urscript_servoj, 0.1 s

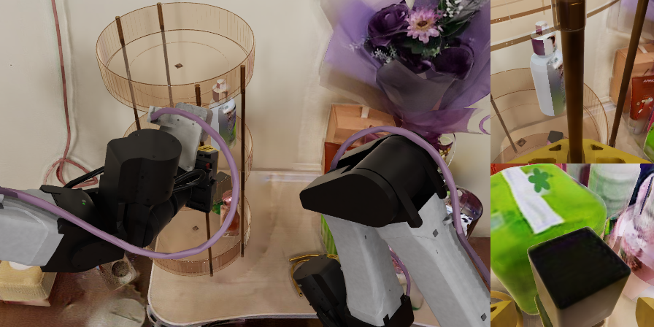R joints 48 136 22 66 57 40, 285 -198 68, 87 -29 -40, -29 -95 5, 64. L joints -55 73 33 23 -35 -10, 287 58 331, 91 -32 -24, -34 -94 -1, 5. Camera -225 -15 806, 72 2 -69, 3 -100 0
servoj([0.8453, 2.3716, 0.3782, 1.1545, 1.0028, 0.6967]) # right
rq_move(81) # right
servoj([-0.9680, 1.2816, 0.5735, 0.4090, -0.6025, -0.1691]) # left
rq_move(240) # left

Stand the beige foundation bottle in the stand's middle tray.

servoj([0.8063, 2.4420, 0.3886, 1.3216, 0.9583, 0.6138]) # right
rq_move(80) # right
servoj([-0.9658, 1.2852, 0.5711, 0.3839, -0.5892, -0.1845]) # left
rq_move(255) # left
